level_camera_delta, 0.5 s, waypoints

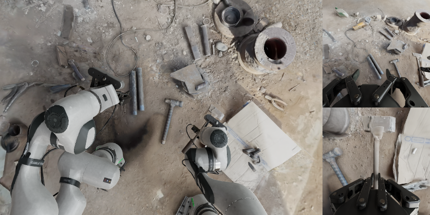R 227 1079 -61, 0 100 0, 79 0 -62, 18. L -168 778 148, 25 88 40, 88 -3 -48, 89. Camera 1172, 1 100 8, 100 -1 0

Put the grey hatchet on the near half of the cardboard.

R569482440499562500482
